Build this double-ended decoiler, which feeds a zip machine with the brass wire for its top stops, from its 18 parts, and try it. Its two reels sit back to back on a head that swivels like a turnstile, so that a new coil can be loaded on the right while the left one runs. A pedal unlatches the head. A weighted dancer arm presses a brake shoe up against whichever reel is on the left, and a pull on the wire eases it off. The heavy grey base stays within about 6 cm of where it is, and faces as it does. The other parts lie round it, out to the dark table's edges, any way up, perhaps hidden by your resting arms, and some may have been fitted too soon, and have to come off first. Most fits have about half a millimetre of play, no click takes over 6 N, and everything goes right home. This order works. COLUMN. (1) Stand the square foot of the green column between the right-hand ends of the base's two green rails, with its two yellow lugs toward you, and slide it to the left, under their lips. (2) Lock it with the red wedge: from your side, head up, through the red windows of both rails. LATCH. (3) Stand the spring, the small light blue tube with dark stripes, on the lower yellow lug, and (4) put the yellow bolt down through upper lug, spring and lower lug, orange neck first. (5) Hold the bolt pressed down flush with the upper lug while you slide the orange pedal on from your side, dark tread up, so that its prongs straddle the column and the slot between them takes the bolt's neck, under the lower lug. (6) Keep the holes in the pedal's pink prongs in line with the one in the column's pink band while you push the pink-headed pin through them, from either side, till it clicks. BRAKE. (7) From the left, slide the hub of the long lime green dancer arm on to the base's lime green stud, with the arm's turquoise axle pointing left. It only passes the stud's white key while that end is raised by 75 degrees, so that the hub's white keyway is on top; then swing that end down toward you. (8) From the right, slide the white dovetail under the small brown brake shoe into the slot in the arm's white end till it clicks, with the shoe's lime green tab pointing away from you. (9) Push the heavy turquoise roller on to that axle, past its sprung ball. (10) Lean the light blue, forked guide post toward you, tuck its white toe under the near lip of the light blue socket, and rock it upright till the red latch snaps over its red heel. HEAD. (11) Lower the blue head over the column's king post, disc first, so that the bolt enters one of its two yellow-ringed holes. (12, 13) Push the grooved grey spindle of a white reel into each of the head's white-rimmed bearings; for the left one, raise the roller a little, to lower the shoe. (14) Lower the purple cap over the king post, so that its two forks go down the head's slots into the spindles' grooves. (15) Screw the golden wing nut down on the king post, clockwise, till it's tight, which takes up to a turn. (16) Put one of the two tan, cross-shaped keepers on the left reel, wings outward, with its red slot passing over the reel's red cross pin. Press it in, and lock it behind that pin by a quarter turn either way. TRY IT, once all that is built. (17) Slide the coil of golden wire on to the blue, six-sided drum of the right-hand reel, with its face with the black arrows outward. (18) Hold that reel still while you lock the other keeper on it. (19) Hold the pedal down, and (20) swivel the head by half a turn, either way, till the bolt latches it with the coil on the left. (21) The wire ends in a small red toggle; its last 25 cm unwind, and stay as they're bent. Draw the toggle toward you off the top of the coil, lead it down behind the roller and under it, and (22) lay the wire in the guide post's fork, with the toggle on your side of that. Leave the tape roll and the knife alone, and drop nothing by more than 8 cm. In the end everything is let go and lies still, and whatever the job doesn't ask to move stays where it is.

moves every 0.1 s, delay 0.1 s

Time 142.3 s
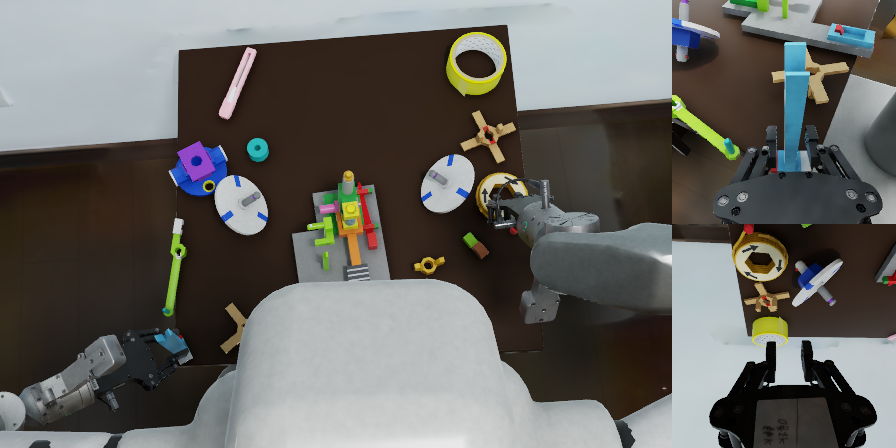C574 R560779339494587549401500488023e625678280 L441813295581538545548500412020e388711248

L501499502501500500486
L500499501501500500491
L500499501500499500491
L500499501500499500491
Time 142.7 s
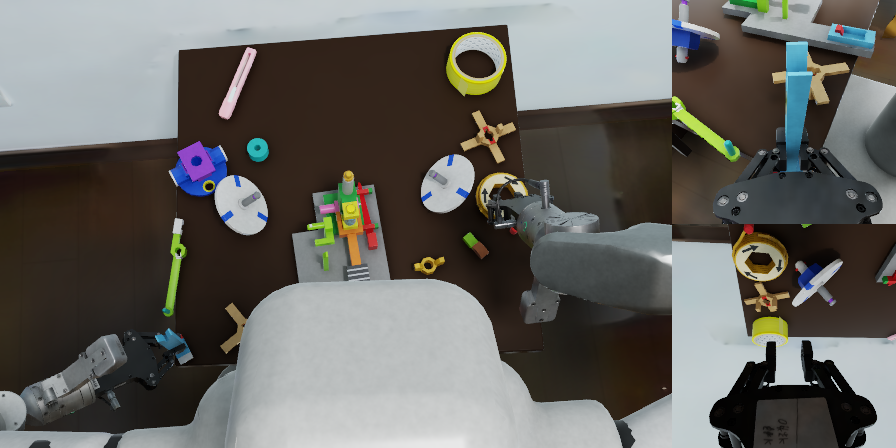C574 R560779339494587549401500488023e625678280 L442813295581538545549500413010e388711248

hold
hold
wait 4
L509484499502503501491
L517468498504505502491
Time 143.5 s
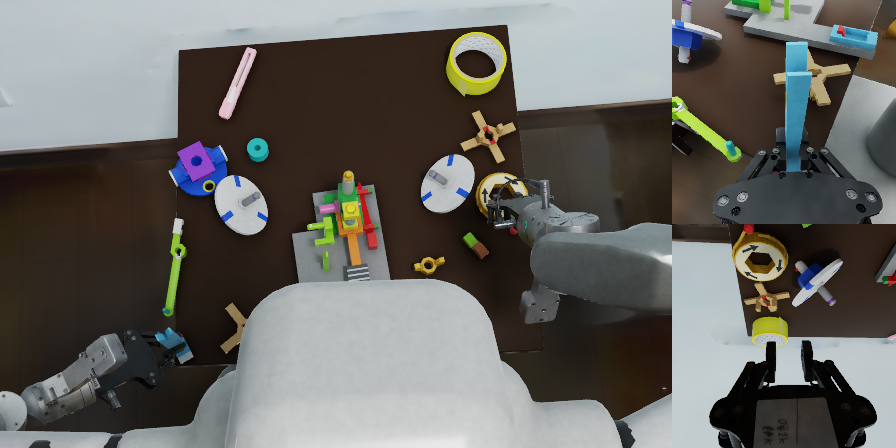C574 R560779339494587549401500488023e625678280 L443811294581539544547501412010e387709248

L526470501506506502491
L532481500507506502491
L536486499506506501491
L523491499503504500491
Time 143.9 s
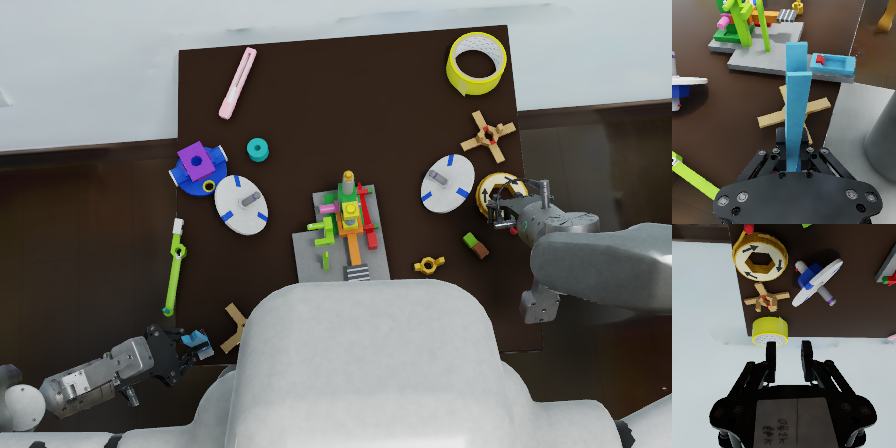C574 R560779339494587549401500488023e625678280 L453803294583538540540510409010e383703247

L523495500504504501491
L530499500506505502491
L539497499507506501491e506512497
L527497499504504500491e504509496
